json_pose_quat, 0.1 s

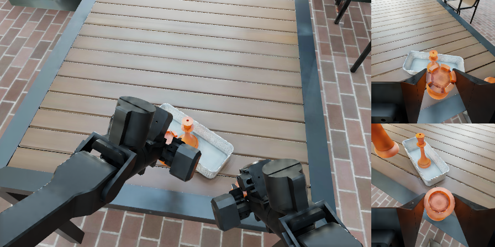R 317 -99 139, 65 30 -70, 43 -90 0, 37. L 388 67 200, 69 -33 -64, -43 -90 0, 37. Camera 74 7 728, 55 4 -83, 7 -100 0
{"right": {"position": [0.317, -0.099, 0.139], "rotation": [0.084, -0.899, -0.202, -0.379], "gripper": 0.037}, "left": {"position": [0.388, 0.067, 0.200], "rotation": [0.093, 0.883, -0.201, 0.413], "gripper": 0.037}}

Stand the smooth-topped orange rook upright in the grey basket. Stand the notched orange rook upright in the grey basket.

{"right": {"rotation": [0.083, -0.899, -0.203, -0.379], "gripper": 0.026}, "left": {"position": [0.403, 0.067, 0.203], "rotation": [0.096, 0.882, -0.207, 0.413], "gripper": 0.026}}
